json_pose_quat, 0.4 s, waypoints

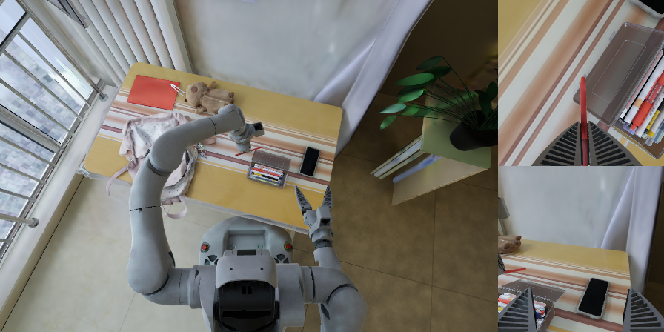R 335 -265 198, 93 -1 -38, 0 -100 1, 119. L 550 -13 81, 5 -18 -98, -95 -31 1, 7. Camera 52 2 1277, 33 -1 -94, -1 -100 1
{"right": {"position": [0.335, -0.265, 0.198], "rotation": [0.004, 0.830, 0.000, 0.558], "gripper": 0.119}, "left": {"position": [0.550, -0.013, 0.081], "rotation": [0.057, 0.807, -0.583, 0.073], "gripper": 0.007}}

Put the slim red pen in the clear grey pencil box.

{"left": {"position": [0.508, -0.064, 0.081], "rotation": [0.073, 0.669, -0.737, 0.064], "gripper": 0.000}}
